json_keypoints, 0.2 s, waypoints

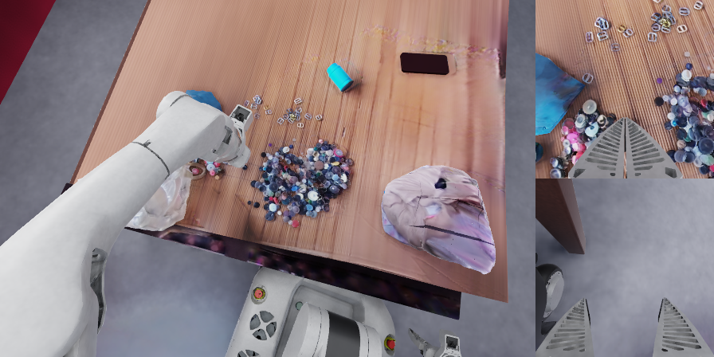R 210 -411 -295, 24 -25 -94, 16 -94 29, 119. L 533 450 20, 23 -3 -97, -15 -99 -1, 0. Base. Camera 310 317 772, 24 4 -97, 34 -94 5
{"right": {"points": [181.2, -381.4, -182.0, 199.5, -345.2, -314.7, 221.5, -476.5, -274.6]}, "left": {"points": [505.1, 453.6, 136.7, 531.1, 440.5, 19.8, 534.0, 460.2, 20.0]}, "base": [0.0, 0.0, 0.000]}

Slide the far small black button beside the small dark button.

{"right": {"points": [181.0, -381.4, -182.3, 199.3, -345.2, -314.9, 221.3, -476.5, -274.8]}, "left": {"points": [508.2, 454.0, 136.8, 534.0, 440.8, 19.9, 536.9, 460.6, 20.0]}}
